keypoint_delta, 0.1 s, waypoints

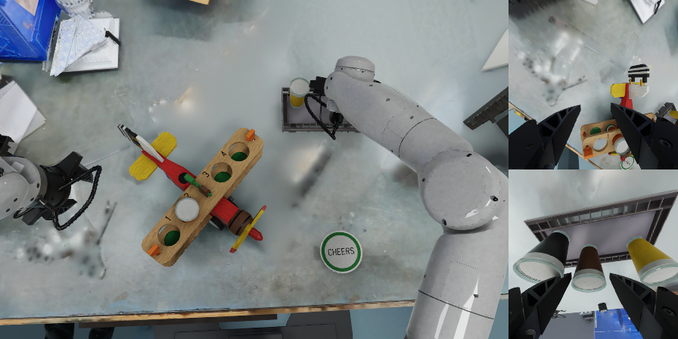R 210 901 545, 10 86 49, -98 0 21, 63. L -346 789 243, 10 96 24, 59 -26 77, 59. Camera 1026, 0 94 34, 100 0 0

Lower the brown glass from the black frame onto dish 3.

R500502503506501496498501500 L500500499502499504497501497
